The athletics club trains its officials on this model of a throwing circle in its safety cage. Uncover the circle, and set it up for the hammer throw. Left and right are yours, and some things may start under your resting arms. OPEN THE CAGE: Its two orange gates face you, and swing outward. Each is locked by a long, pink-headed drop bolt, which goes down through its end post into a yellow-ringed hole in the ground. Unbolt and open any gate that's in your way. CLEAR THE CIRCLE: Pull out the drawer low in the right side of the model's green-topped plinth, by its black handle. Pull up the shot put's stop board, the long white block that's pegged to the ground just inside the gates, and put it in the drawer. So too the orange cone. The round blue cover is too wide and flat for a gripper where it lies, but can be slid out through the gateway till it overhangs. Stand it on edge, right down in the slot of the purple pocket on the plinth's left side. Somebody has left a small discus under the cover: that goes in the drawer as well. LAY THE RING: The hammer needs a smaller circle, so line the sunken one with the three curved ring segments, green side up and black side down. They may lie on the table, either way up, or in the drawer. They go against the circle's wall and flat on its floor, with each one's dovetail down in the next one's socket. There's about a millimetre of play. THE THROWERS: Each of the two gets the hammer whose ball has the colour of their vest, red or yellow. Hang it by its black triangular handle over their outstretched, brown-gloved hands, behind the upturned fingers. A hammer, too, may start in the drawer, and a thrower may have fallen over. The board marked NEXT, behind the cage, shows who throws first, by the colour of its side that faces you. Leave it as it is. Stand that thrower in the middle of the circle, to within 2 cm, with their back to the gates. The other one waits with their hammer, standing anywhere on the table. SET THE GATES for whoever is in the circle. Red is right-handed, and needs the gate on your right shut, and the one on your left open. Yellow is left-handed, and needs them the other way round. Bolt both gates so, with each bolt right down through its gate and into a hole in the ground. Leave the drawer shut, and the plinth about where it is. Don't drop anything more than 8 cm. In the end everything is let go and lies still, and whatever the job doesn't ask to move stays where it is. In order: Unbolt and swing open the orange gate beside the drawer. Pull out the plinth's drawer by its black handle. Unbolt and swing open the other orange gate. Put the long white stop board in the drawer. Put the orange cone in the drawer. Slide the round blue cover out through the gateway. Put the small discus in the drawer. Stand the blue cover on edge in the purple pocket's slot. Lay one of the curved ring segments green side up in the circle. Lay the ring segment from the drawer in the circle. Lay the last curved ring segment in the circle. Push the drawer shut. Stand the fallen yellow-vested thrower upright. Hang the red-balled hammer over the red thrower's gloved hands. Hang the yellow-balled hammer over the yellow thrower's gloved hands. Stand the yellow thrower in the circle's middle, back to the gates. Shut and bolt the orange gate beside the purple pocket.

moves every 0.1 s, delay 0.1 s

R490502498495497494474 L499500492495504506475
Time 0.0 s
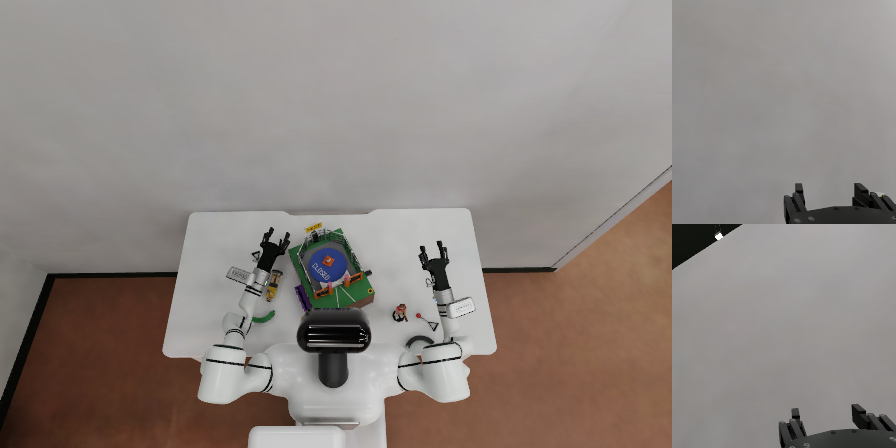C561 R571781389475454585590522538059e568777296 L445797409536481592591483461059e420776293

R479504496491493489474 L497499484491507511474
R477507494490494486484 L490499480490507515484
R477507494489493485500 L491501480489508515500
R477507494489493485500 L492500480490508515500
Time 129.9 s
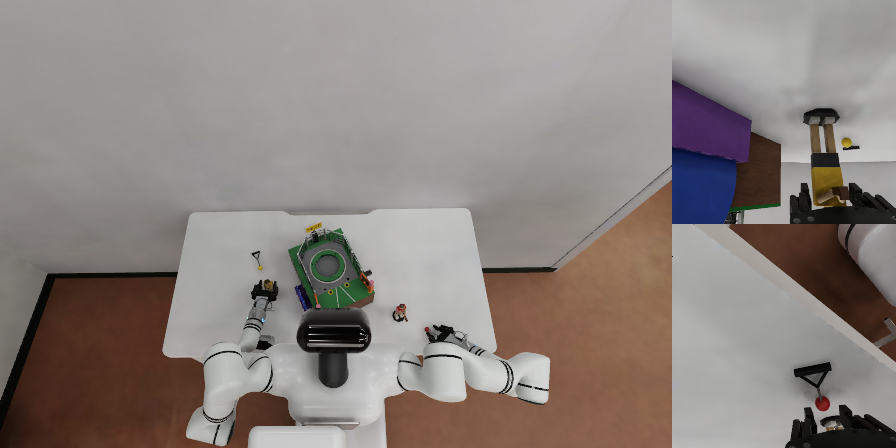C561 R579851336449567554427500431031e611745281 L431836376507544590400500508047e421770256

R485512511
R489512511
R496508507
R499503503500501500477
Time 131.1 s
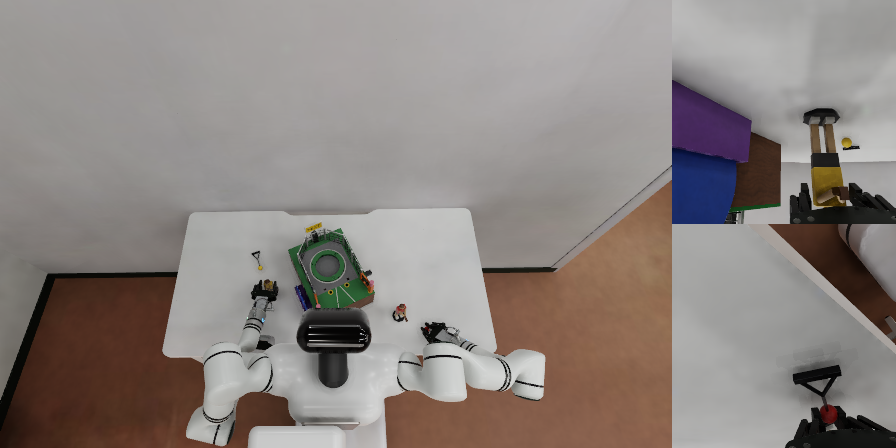C561 R573852341449567554427500431017e610746283 L431836376507544590400500508047e421770256

R502495499
hold
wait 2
R500500499496506502490 L499493486
R499500498493512503490 L498487473
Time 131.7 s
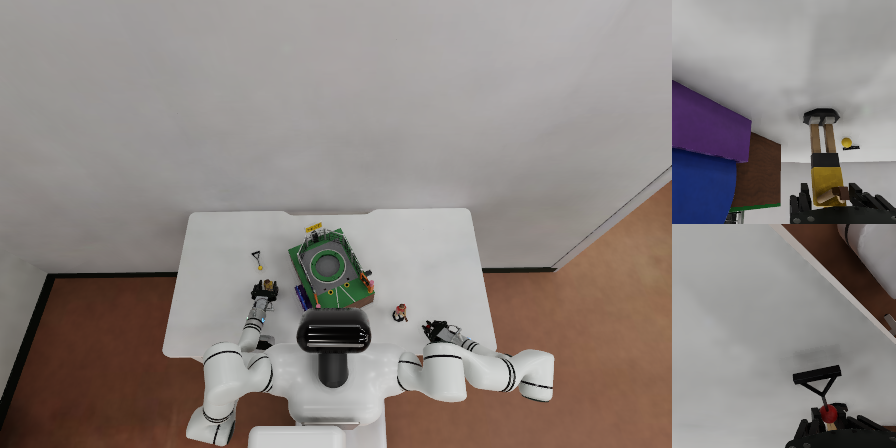C561 R574848341449567554426499433017e612741282 L431835375508543590400500508047e421769255

R499499499494510502490 L496490475
R500499498493511503490 L496492480499505505500
R500499499491515503490 L496491481499510509500
R498499497490516504490 L494493484499513512485
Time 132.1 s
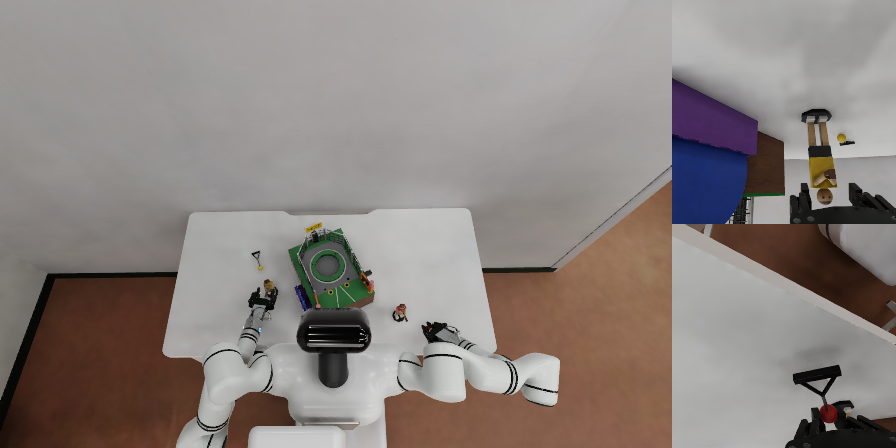C561 R573848340456571555416489447017e613738279 L430831366510544589401496513047e417764248

R498498497491516505490 L495495488499514513485
R500498497491516504490 L496494492499514513491
R498498497490516504490 L497494494498514513500
R498498497491517505490 L496495496498515514500e467481511
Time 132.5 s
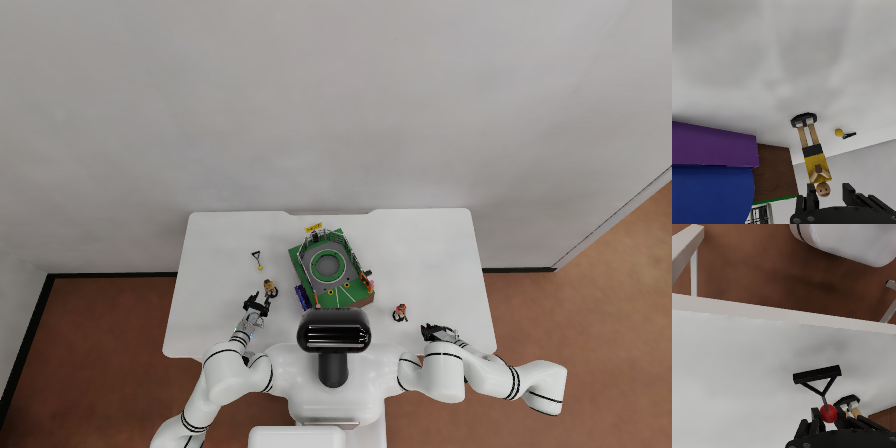C561 R572848339465576554407478470017e613736274 L429829361519549585408479532033e405756248

R498498497491517505490 L495496497499515514500e468481514
R497498496491517505490 L495496498498513512500
R496497497492517505490 L496496500498513512500
R496498496492517505490 L496496502499514513500
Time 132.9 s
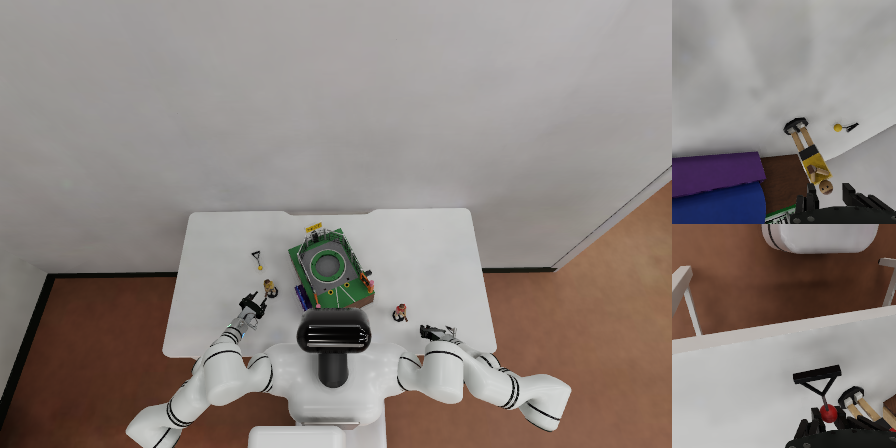C561 R572847338472581552405469497017e611737267 L427827360526555579422463551033e393749253

R497497496492517505490 L495497503499514514500
R497497497492517504490 L495497505499514514500
R496497497493517504490 L495498506499514514500
R496497497493517504490 L495499508498514514500
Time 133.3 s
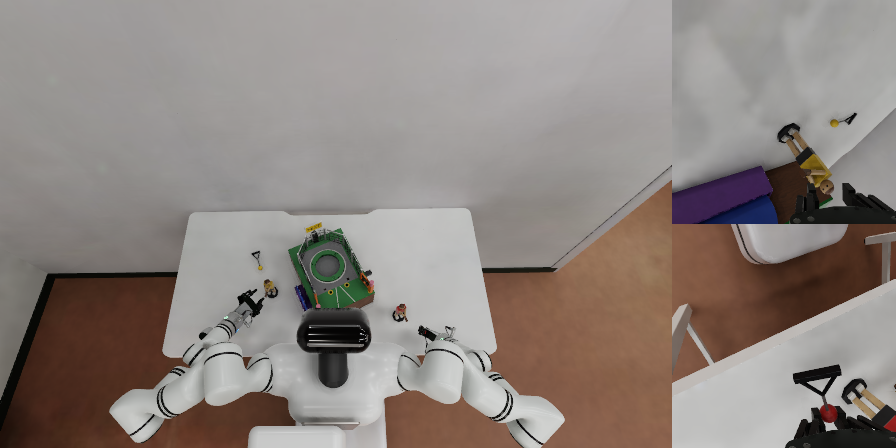C561 R571846337480585548410464525017e604743257 L425826361530562573442451565033e384742262

R497498496493517504490 L495499509498514514500
R497497497493516504490 L495498511499514514500
R496497497493517504490 L495499511499514514500
R496496498494517504490 L495500513499514514500
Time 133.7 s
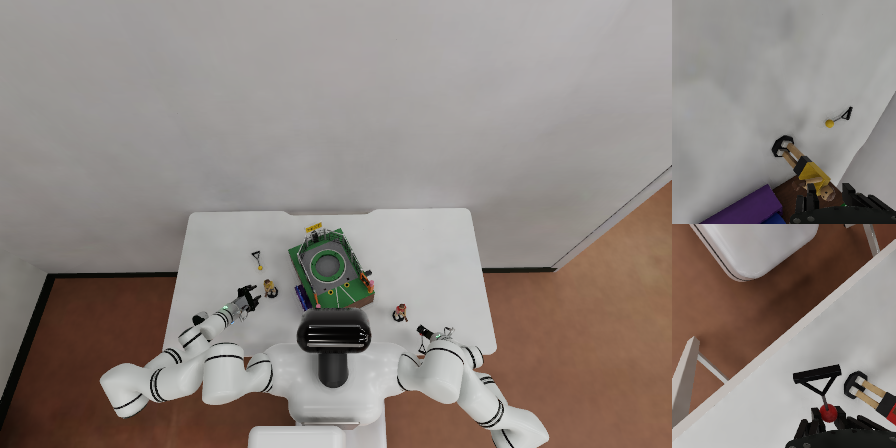C561 R569845335486589543422463551017e596750253 L423827364530570564467444576033e378735275

R496497497494517504490 L495501514498514514500
R497497497494517503490 L494502515498514514500
R496496497494517503490 L494501516499514514500e500485536
R496496498494517504490 L495502517499513514500e503487534
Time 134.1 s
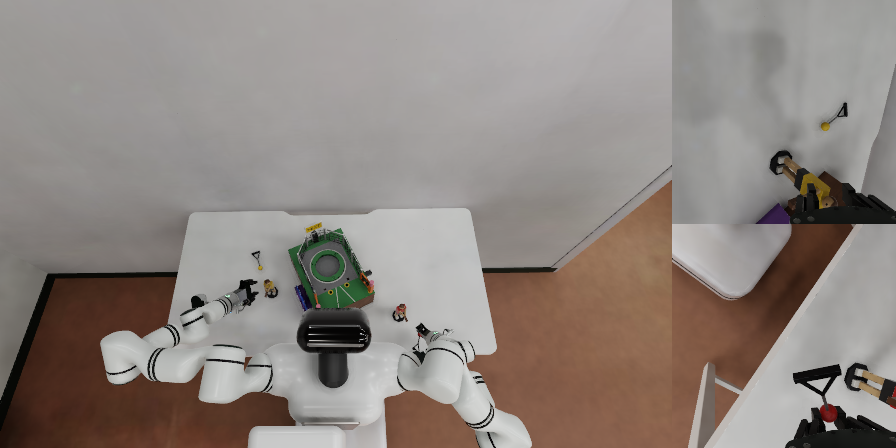C561 R568844333491593537441466573017e589757252 L421828369528578556496443582033e375727291

R496496500495516503490 L497504516498511512500
R496496501495516503490e480520509 L497505518499514514500
R496496501495517503490e480520512 L496505519499514514500
R496496501495518503490 L498505519499513513500
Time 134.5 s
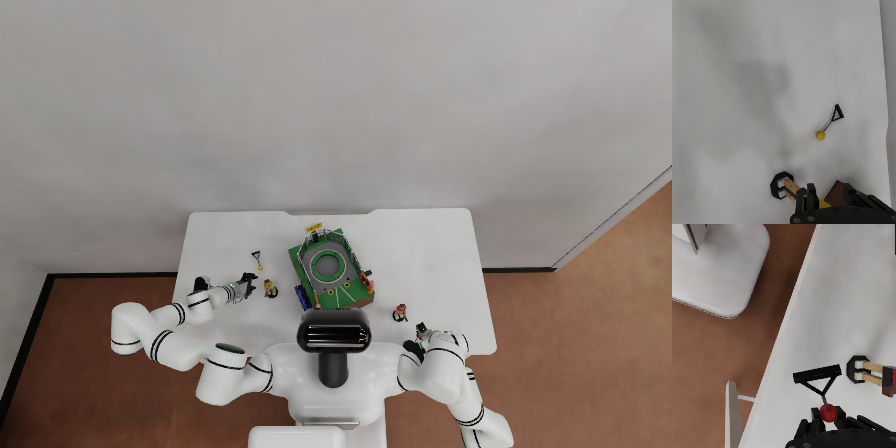C561 R567842331495595530464471588017e582764255 L419831375522585549523447582033e378721306

R495496500495517503490 L498506519499513513500
R495496500495517503490 L501508517499514513500
R496496500495517502490 L501509518499514513500
R496496501495517502490 L502510517498513513500e518506524
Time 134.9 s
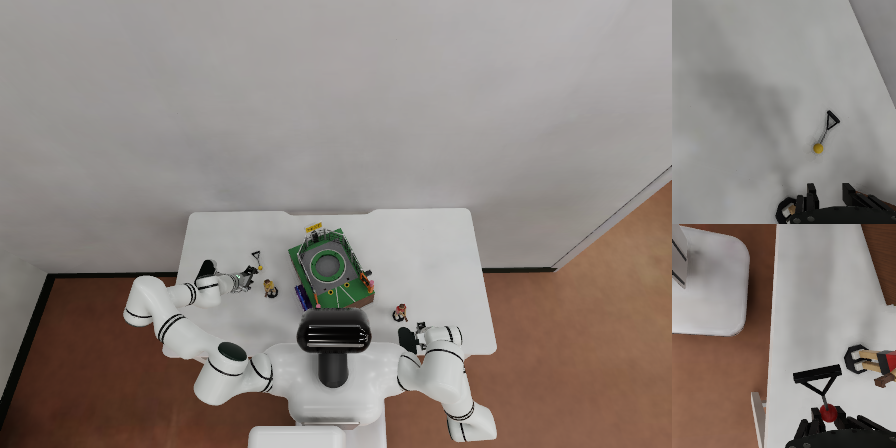C561 R566841329498598522490478597017e576770260 L417834382513589543549456575033e385718320

R496496501495517502490e504507521 L503511517498513513500e517510520
R496497501495517502490e509504521 L504514513498511511500
R496498499494515501490 L502515513498513513500
R496497499494516502490 L503515513498513513500
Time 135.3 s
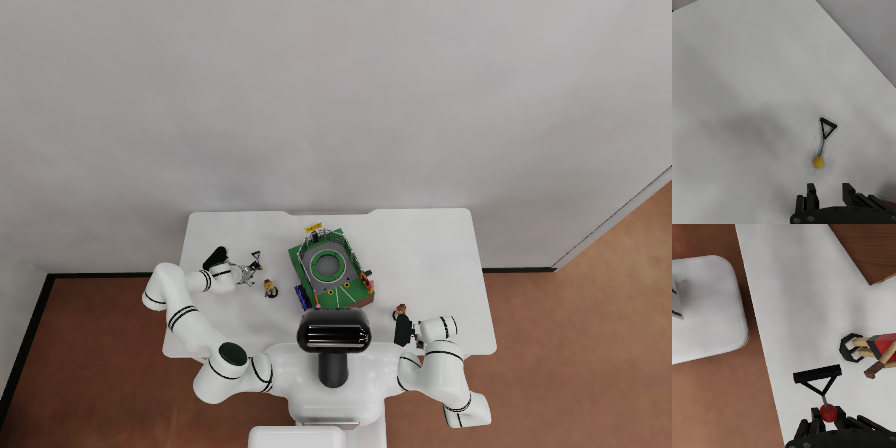C561 R565840329500599515515485598017e576773267 L416838387505592540568468566033e391720329

R496497501495517502490e503504520 L505515513498513513500
R496497500495517501490e507502520 L504517511498513513500
R497498499494515501490 L505518510498513512500e520523509
R497498500495515501490 L505518509498512512500
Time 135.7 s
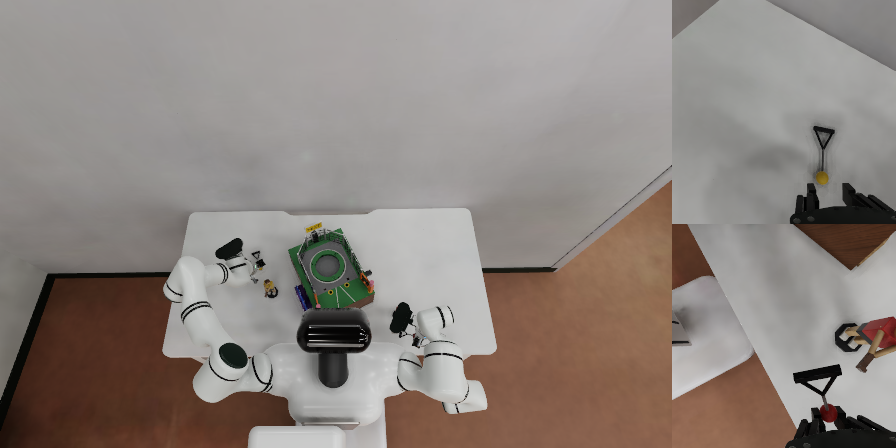C561 R563839327501600505543495590017e575775276 L416845394492592538587487548033e401726336

R497498501496514500490 L505517507499510510500
R497499501497510500490e511498514 L505513505499508508500
R497499501496512501490e515496516 L503507501499504503500e502515496
R499498500494514500490 L502502499e494512492
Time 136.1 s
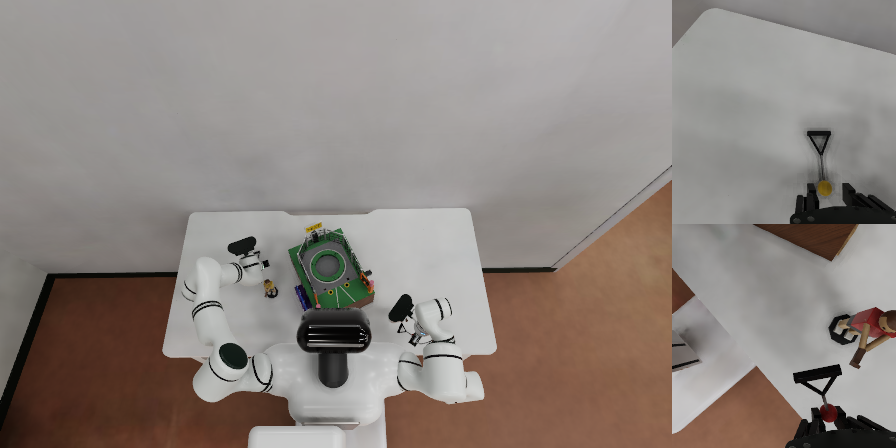C561 R562839327500600498561501579017e575776282 L417850397486591538593500536033e408733338

R498498501494516500490 L498502497
R497499501494517500490 L499502498
R497499501494517500490e506497519
R497499501494517500490e511495519 Le495512491
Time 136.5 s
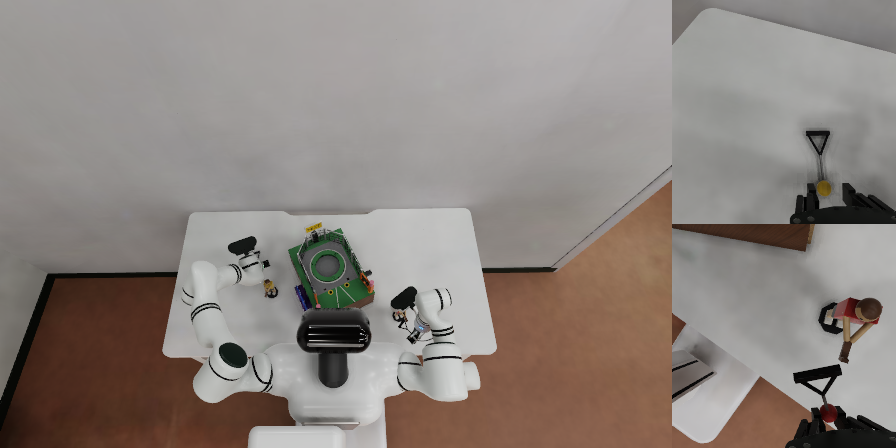C561 R562839326499599490577507563017e574777288 L417850397486592538593500536033e406735337

R500499501493515499490 Le493515489
R499499502493516499490 L498502497
R498499502493517499490
R498500502492517499490e508494517 L501498502
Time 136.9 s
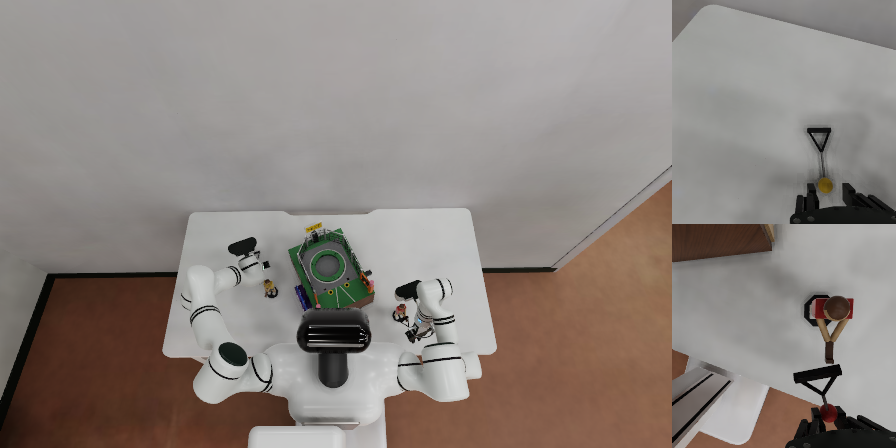C561 R562838325496598480591512540017e575776294 L417851396486592537593500537033e405738334

R498503502495511500490e514492512 Le496512491
R501505503498504500490 Le496512491
R500506501498504500490 L499502497
R499506502498505499490
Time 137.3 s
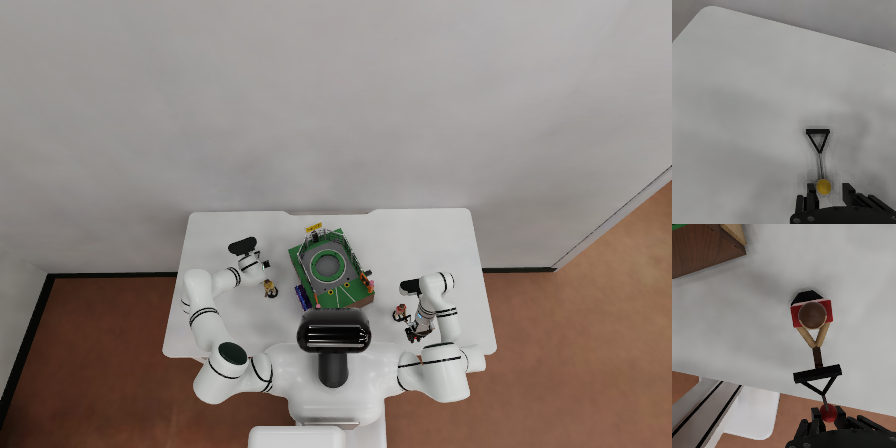C561 R561840325492596472597514522017e578774299 L417851397486592537593500536033e404741333

R499506503498505499490e510494506
R498505503499504500490e514493505
R501502502
hold
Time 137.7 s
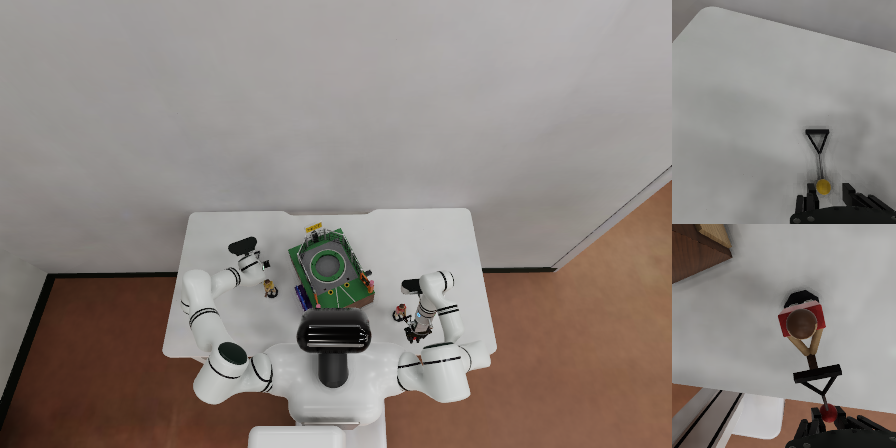C561 R561842325491595471598514515017e581772300 L417851397486592537593500536033e404741332

hold
hold
hold
R498500500
R497499499500502499490
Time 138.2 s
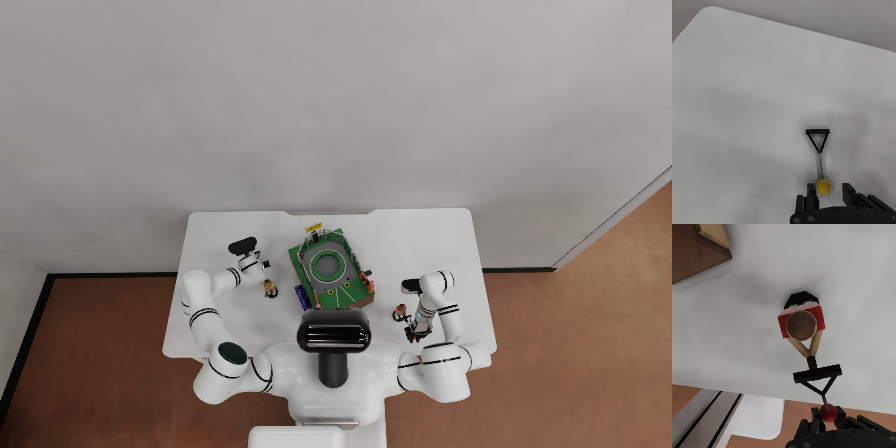C561 R561842326491595471598514515017e581772300 L417851397486592537593500536033e404741332

R497504499
R499509499e507497499
R499511501507500503490e512498481
R500511504514500505490
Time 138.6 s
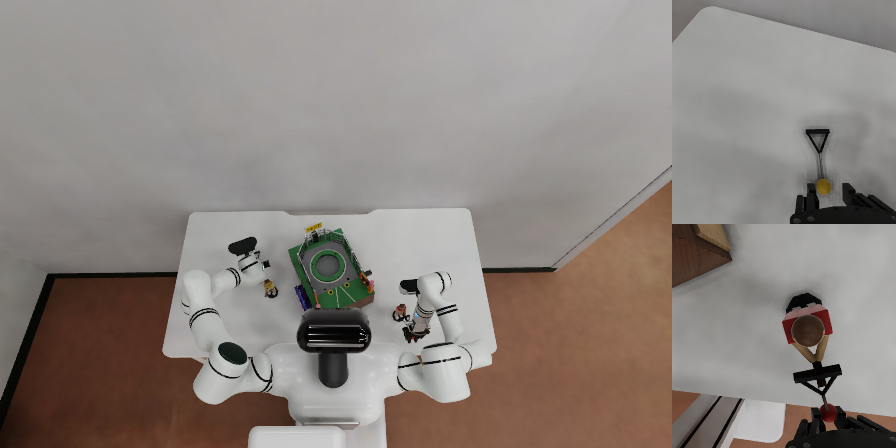C561 R560844326490596473598514514017e582772298 L417851397486592537593500536033e404741332

R499511503516501506490
R499511505517501506490
R499510505516501506490
R498509506516501506490
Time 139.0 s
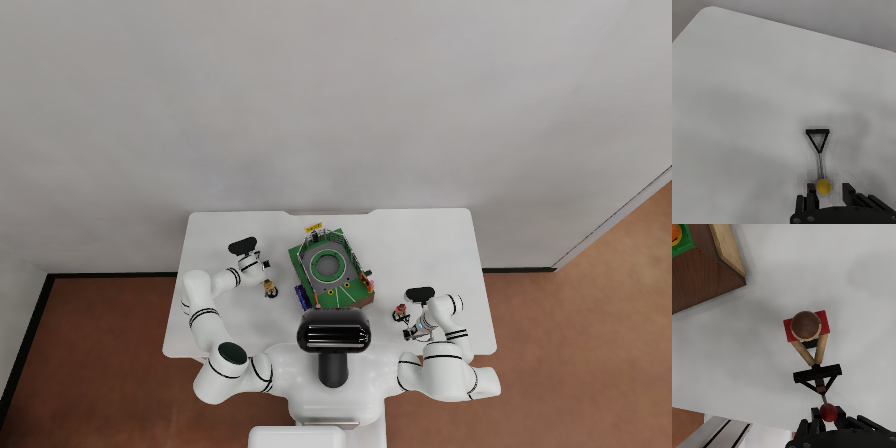C561 R559848329483598494597518518017e584772283 L417851397486592537593500536033e404741332

R497508507516501506490
R496508506516502507490
R496507507516502507490
R497507507516502506490
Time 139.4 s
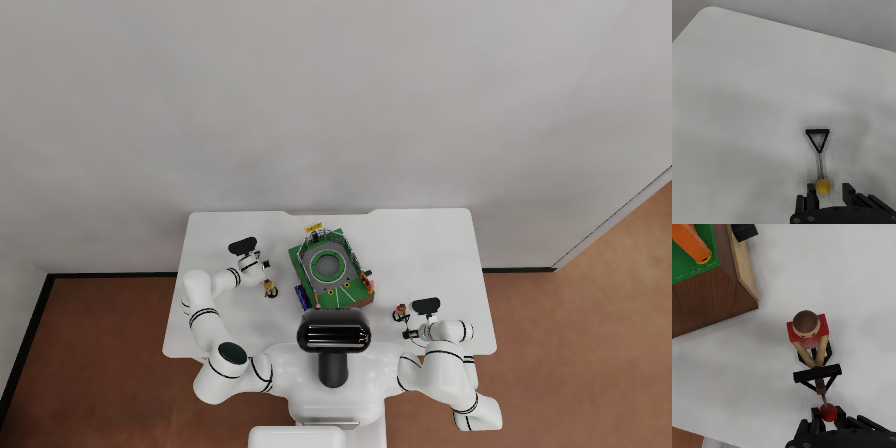C561 R557852334472594521594522524017e580770264 L417851397486592537593500536033e404741332

R497506507515502506490
R498505505512503506490
R499504504509503504490
R499503501504502502490
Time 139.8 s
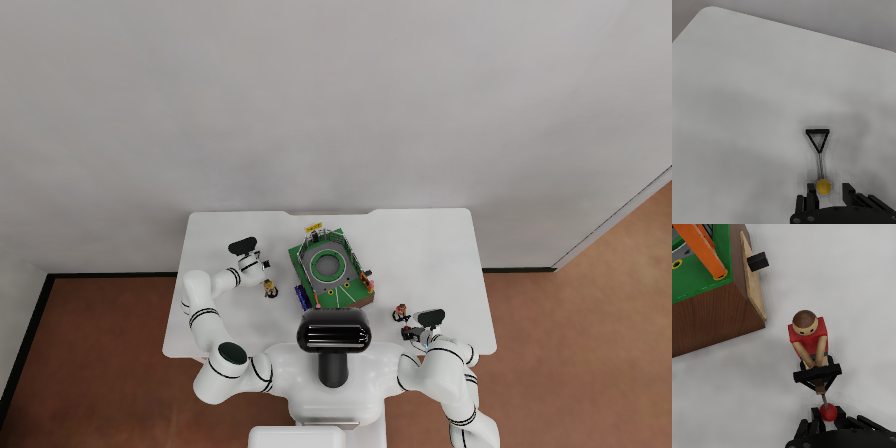C561 R556854337466585540593524529017e576767254 L417851397486592537593500536033e404741332

R498502502505501503490
R498502504508500503490
R499503503507502504490
R499502503507502504490
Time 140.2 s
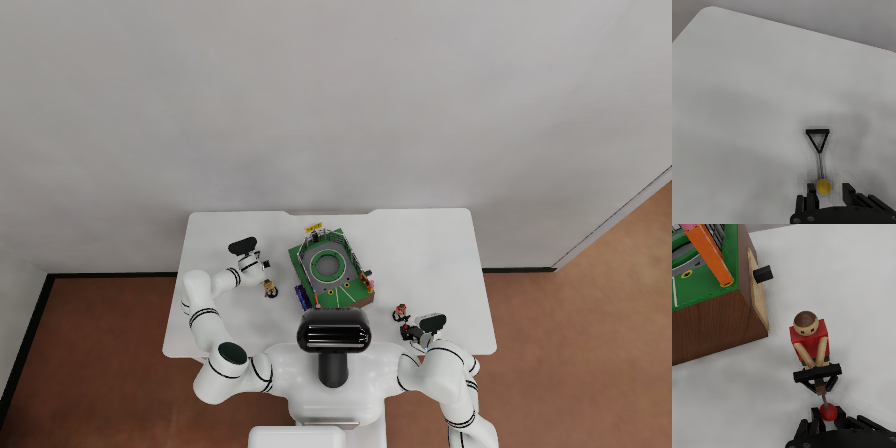C561 R555855339462579549592524531017e575766252 L417851397486592537593500536033e404741332

R500501501504502502514
R502501499500502501513
R502500500500500500510
hold
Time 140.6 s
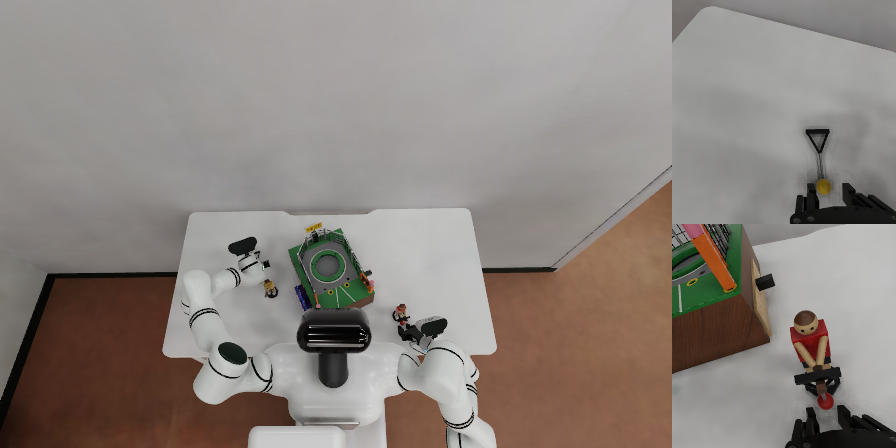C561 R555855340461575553591525531028e574766252 L417851397486592537593500536033e404741332

hold
hold
hold
hold
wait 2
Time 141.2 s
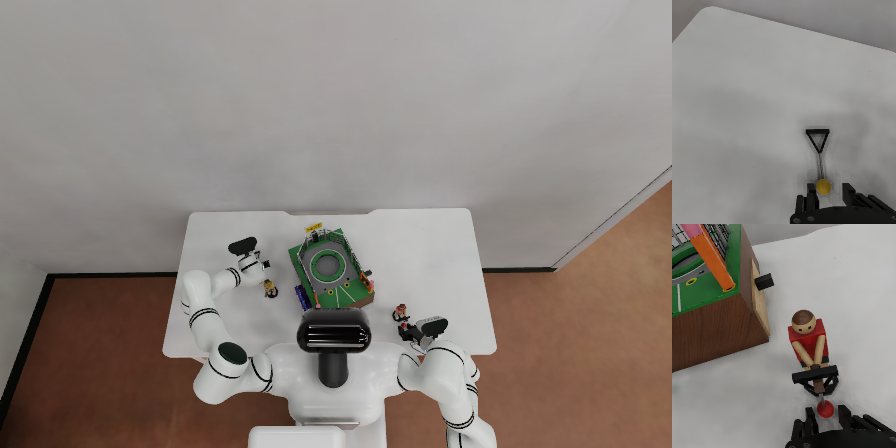C561 R555855340461576553591525532029e574766252 L417851397486592537593500536033e404741332

hold
hold
hold
hold
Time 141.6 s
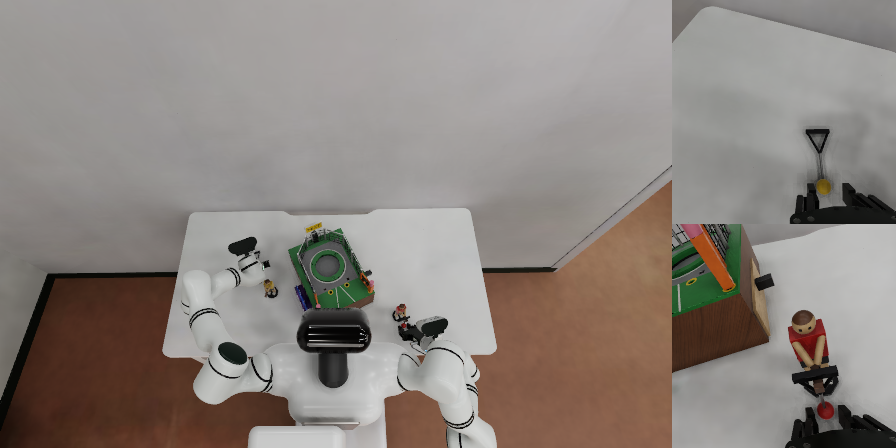C561 R555855340461576553591525532029e574766252 L417851397486592537593500536033e404741332

hold
hold
hold
hold
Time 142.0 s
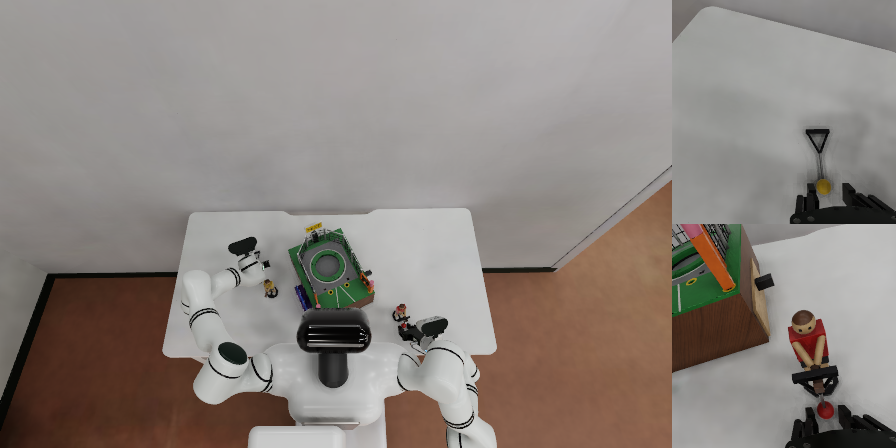C561 R555855340461576553591525532029e574766252 L417851397486592537593500536033e404741332

hold
hold
hold
hold
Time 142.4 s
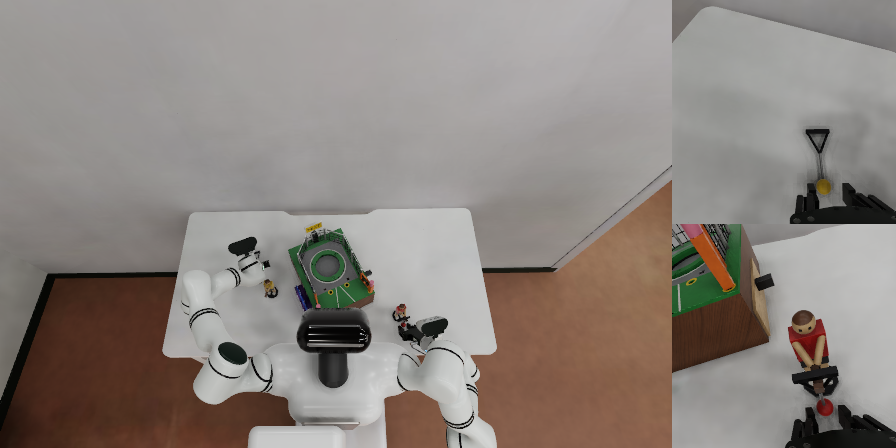C561 R555855340461575553591525532029e574766252 L417851397486592537593500536033e404741332

hold
hold
hold
hold
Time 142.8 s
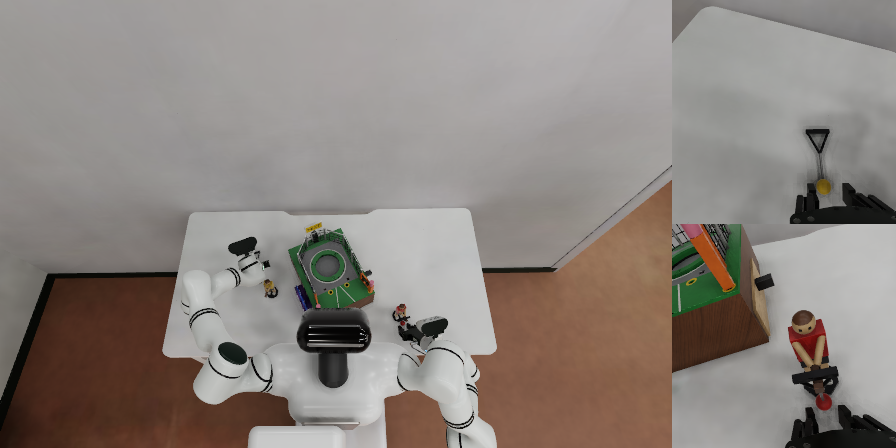C561 R555855340461575553591525532029e574766252 L417851397486592537593500536033e404741332

hold
hold
hold
hold
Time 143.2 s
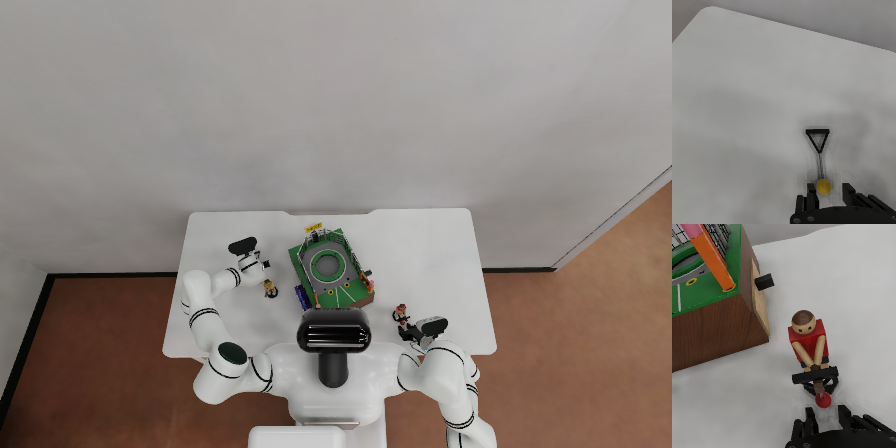C561 R555855340461575553591525532029e574766252 L417851397486592537593500536033e404741332

hold
hold
hold
hold
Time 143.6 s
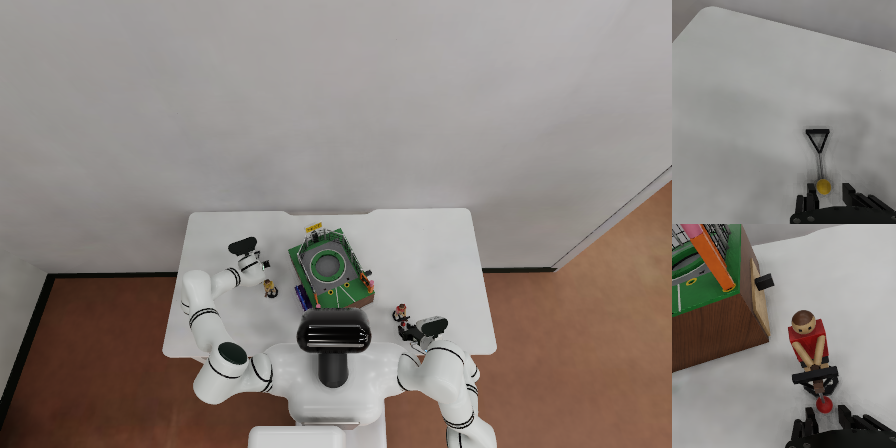C561 R555855340461575553591525532029e574766252 L417851397486592537593500536033e404742332

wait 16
L499507503
L498513506
L498516506
L499517507
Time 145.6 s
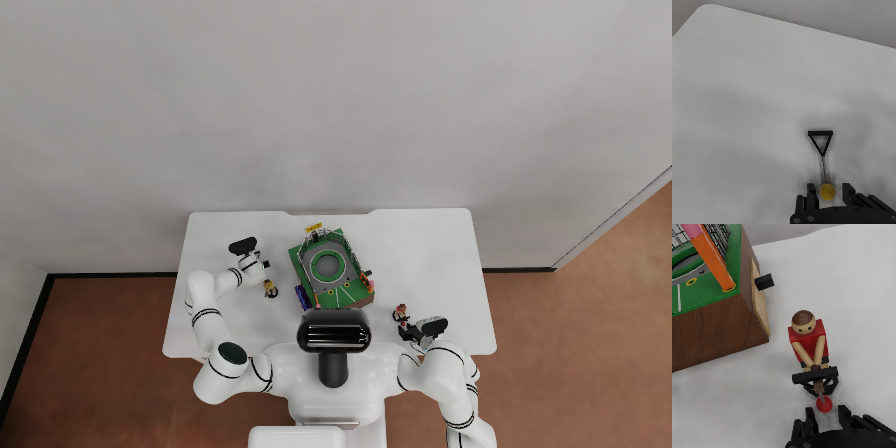C561 R555855340461575553591525532029e574766252 L416854398486592537593500536033e406744332

L500510504500500500476
L502503501501500500476
L501500501501500500487
L500500500500500500493
